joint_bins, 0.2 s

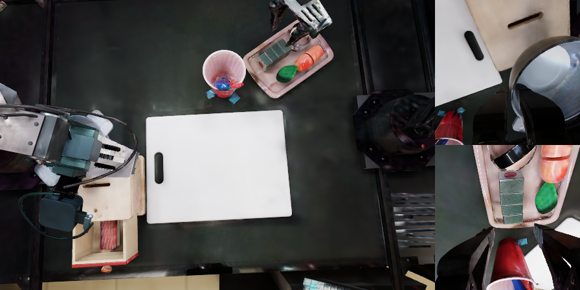R joints -44 4 22 11 63 97, 224 -187 108, -11 13 -99, -84 -55 3, 46. L joints -14 -7 16 3 89 91, -56 183 202, 4 11 -99, 25 96 11, 3. Camera -134 -23 712, 17 0 -99, -5 -100 -1

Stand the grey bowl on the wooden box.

128 128 128 128 128 128 192 113 133 124 126 127 107 0
